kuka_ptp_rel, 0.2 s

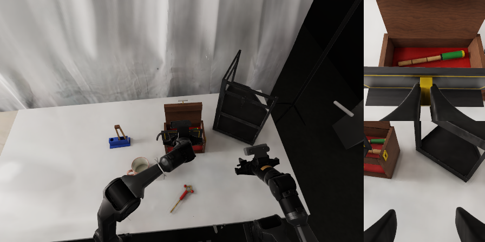R joints 11 42 -40 1 45 -1, 229 -259 245, 71 10 -69, 15 -99 2, 63. L joints -55 108 -89 44 52 -72, 385 -10 194, 69 -1 -72, -3 -100 -2, 12. Camera -121 25 1057, 56 -4 -82, -9 -100 -1

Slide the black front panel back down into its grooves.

R: GRIP(64.3)
L: PTP_REL {A1 -0.61, A2 0.64, A3 -0.73, A4 0.01, A5 0.32, A6 -0.42}
L: GRIP(0.0)
